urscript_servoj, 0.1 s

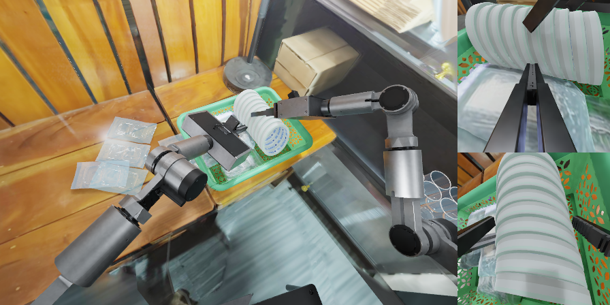R joints 145 -88 -82 -61 27 85 -5, 633 -204 74, 52 47 -71, 17 -87 -46, 92. L joints -131 -108 143 -53 -33 33 11, 609 -128 59, 45 -74 -50, -85 -52 0, 0. Camera 286 68 559, 44 -23 -87, -26 -96 12
servoj([2.5339, -1.5388, -1.4247, -1.0675, 0.4766, 1.4867, -0.0817]) # right
rq_move(0) # right
servoj([-2.2921, -1.8869, 2.4911, -0.9255, -0.5673, 0.5734, 0.2000]) # left
rq_move(255) # left

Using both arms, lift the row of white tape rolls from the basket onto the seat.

servoj([2.5415, -1.5426, -1.4241, -1.0614, 0.4731, 1.4954, -0.0781]) # right
servoj([-2.2959, -1.8987, 2.4896, -0.9072, -0.5674, 0.5641, 0.2042]) # left
